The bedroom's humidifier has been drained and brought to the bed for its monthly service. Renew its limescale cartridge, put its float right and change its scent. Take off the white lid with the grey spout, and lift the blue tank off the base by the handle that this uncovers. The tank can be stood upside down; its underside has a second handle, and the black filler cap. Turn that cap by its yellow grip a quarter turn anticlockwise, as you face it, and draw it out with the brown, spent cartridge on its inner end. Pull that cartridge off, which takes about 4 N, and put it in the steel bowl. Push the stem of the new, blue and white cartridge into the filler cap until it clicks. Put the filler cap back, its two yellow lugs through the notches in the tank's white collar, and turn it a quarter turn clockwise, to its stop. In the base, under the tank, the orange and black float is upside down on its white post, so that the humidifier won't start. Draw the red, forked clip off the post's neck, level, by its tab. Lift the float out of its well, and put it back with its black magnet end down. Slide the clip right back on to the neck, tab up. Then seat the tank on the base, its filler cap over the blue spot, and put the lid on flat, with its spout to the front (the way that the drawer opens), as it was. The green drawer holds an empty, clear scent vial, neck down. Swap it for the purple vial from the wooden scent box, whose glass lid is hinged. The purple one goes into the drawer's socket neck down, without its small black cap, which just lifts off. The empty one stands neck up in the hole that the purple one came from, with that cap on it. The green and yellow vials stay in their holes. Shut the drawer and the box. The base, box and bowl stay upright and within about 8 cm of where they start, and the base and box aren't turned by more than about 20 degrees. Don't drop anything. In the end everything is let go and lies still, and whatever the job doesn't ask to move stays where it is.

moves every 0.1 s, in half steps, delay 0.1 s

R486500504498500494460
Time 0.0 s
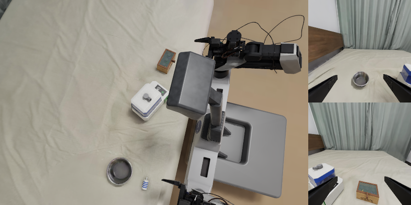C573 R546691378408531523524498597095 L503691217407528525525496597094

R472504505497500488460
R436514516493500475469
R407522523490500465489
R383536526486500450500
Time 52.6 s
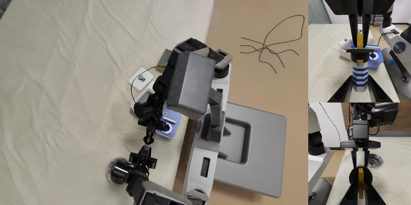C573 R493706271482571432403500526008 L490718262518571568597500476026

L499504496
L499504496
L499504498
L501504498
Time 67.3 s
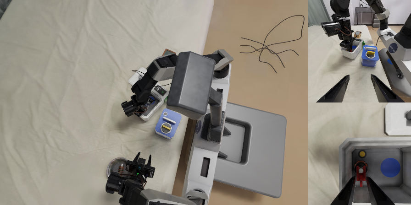C573 R485746314499600500565501576020 L488710254518570569597499475044

R504504499499498498494
hold
hold
hold
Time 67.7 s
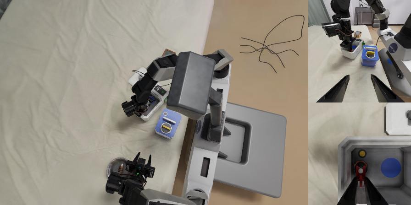C573 R485747314499600500565501576012 L488710254518570569597499475044

R502502499500500500489
R502502499500500500489
hold
hold
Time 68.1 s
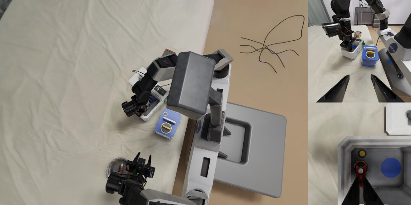C573 R485747314499600500565501576004 L488710254518570569597499475044

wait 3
R506496492
R512492484501500502497
R518492481
R521494478
R517494495
R513496511
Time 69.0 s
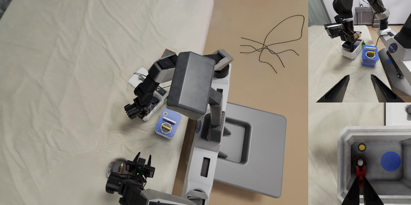C573 R488747312499600500565500576005 L488710254518570569597499475044

R520492534
R525490547
R521492548
R514494536
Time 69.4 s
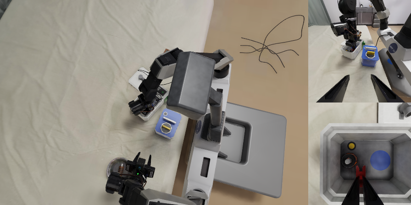C573 R493747317499600500564500577005 L488710254518570569597499475044

R508508521
R506518513499500498497
R502520506
R501518502
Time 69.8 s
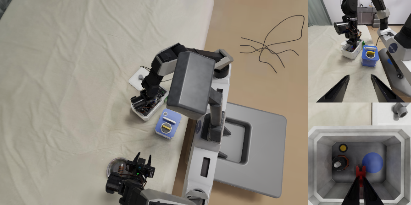C573 R495748321499600500564501577005 L488710254518570569597499475044

R501510502
hold
hold
hold
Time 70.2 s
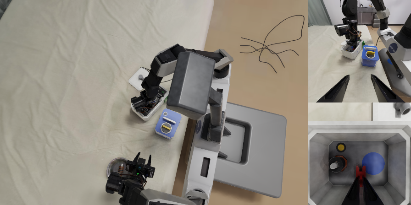C573 R495750321500600500564501577005 L488710254518570569597499475044

R498500501500500500517
R498500501500500500517
R498500501500500500512
hold
hold
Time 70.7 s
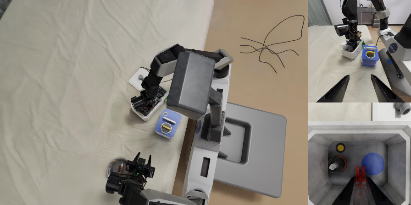C573 R495750321500600500564500577020 L488710254518570569597499475044

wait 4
R499478498
R498456494501500504500
R496434495499496504500
R493420491497490505500
R489440491499472502529
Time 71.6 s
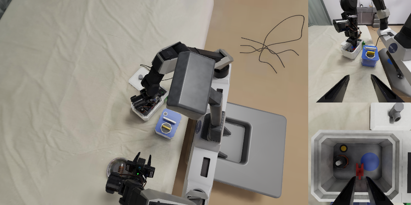C573 R495743322500600501563500578020 L488710254518570569597499475044

R486464487498456501529
R480488489499432498517
R473502493499410498500
R467506493500400500500
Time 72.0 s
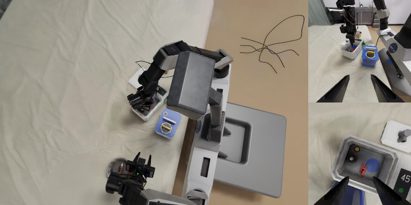C573 R492736320499600499526501597048 L488710254518570569597499475044

R465506493500396500500
R466506491500400500500
R468508490500404500500
R475518492502424499500
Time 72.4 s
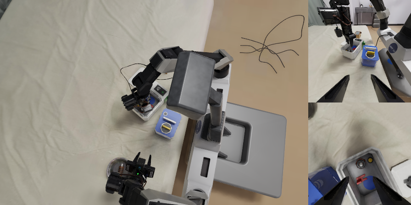C573 R486736318499600499460500592048 L488710254518570569597499475044

R480526495501442498500
R491532498501466498500
R498536501499488498500
R500522500
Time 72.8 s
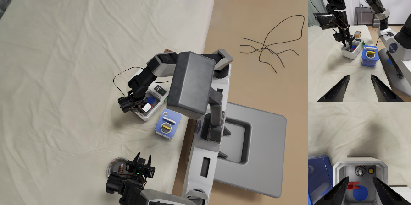C573 R482740317499600499424500565048 L488710254518570569597499475044

R501510502
hold
hold
hold
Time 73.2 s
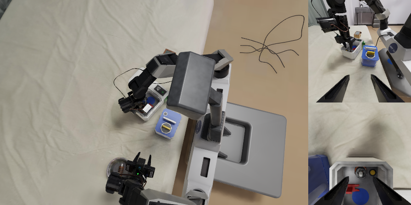C573 R482743317500600499423501564048 L488710254518570569597499475044

R501512502502502501500
R501526502
R502540501
R504546499
R504538501
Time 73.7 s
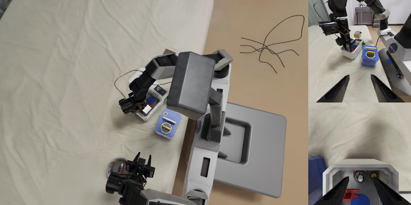C573 R481747317499600499424499565048 L488710254518570569597499475044

R504526501
R502512501499500498488
R501504502500500500488
R501502502500500500493
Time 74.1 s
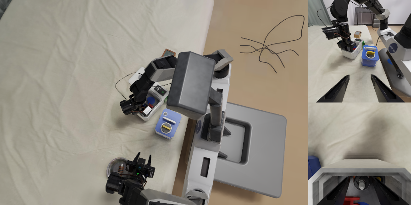C573 R482751317500600500424500565041 L488710254518570569597499475044

hold
hold
hold
R500500500500500500482
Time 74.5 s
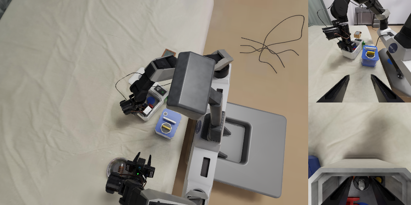C573 R482752317500600500424500565037 L488710254518570569597499475044

R500500500500500500482
R500500500500500500490
R500500500500500500491
R500500500500500500491
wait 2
R498484499
R497466497501500502490
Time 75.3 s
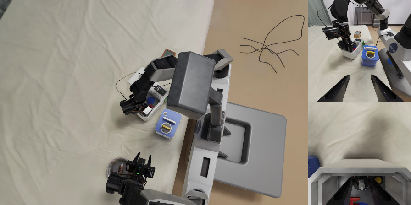C573 R482752317500600500424500565030 L488710254518570569597499475044

R498450494
R498440494
R498422494
R499408496
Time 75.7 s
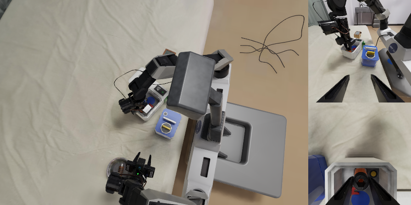C573 R482743317500600500424500565030 L488710254518570569597499475044

R501406487489494507490
R504412478478488512490
R504428470464480518490 L497496518500500500507
R504438468455474525490 L491494536498500501507
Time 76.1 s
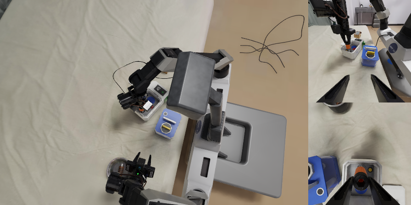C573 R482730315497600494421501562030 L488710254518570569597499475044

R506444469452474528490 L484486577
R507444471452474528490 L480478609
R505446472454476527490 L480472632503506503500
R505450472457476524490 L484478637502506499500
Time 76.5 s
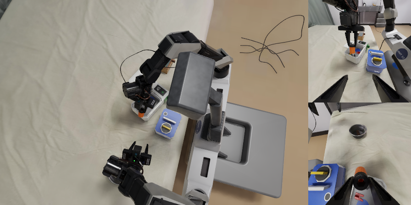C573 R483720307485590460410505543030 L484707266515571568598500478050

R504462478466480520490 L492494621502508499500
R503470482471484516490 L498512600499506498500
R503480489480490510490 L509526562
R503488495489494505490 L514530536
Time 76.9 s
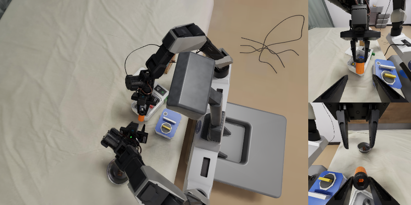C573 R484712301482573434404500527030 L481705289516571569597501477050

R499492498495498504490 L510520514
R499496498 L507512504
L502508501
L502506501
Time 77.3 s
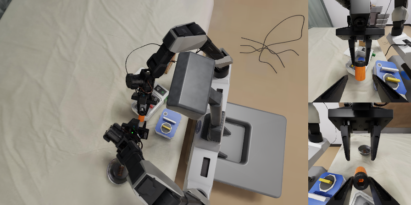C573 R484711301481571432403499525030 L482707292517571569597500476050

L502504501
L502504501
L501504502
hold
hold
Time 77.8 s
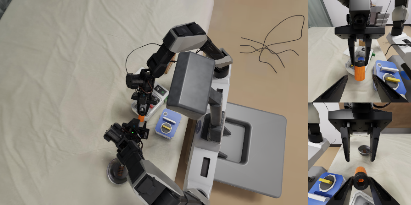C573 R484711301481570432403499525030 L482708292517571568597500476050

hold
hold
L500504508
L498506517501500502500
L504520524
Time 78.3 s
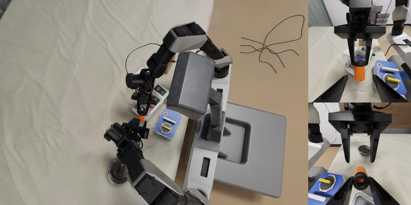C573 R484711301481570431403499525030 L482708293517571568597500476050

L507530527
L511532526
L513532523
L509522518
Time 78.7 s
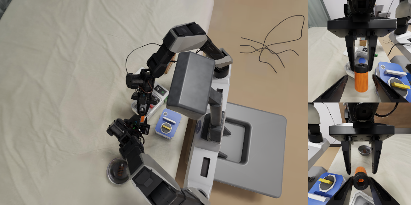C573 R484711301481570431403499525030 L482712298516571569597501476050

L505516511
L504510505499500498486
L502506501499500498486
L502502499499500498491
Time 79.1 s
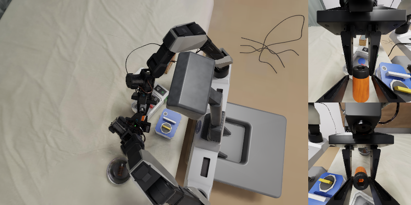C573 R484711301481570431403499525030 L483715300517571568597500476042

hold
hold
hold
hold
L500500500500500500483
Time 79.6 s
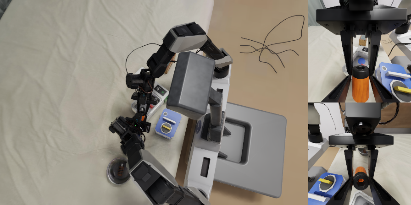C573 R484711301481570431403499525030 L483715300517571568597500476037

L500500500500500500483
L500500500500500500490
L500500500500500500490
L500500500500500500490
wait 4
R500500500500500500520
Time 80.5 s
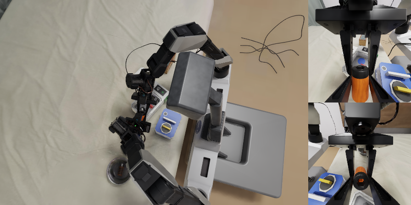C573 R484711301481570432403499526030 L483715300517571568597500476030

R500500500500500500520
R499500502500500500514
hold
hold
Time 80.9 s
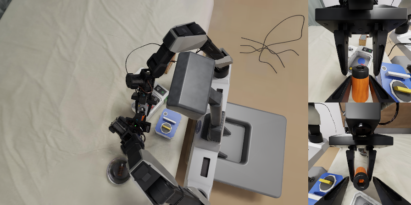C573 R484711301481570431403499525048 L483715300517571568597500476030

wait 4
R504494507
R507486517
R509474526 L498500501497490490490
R509468533 L498500501495480481490
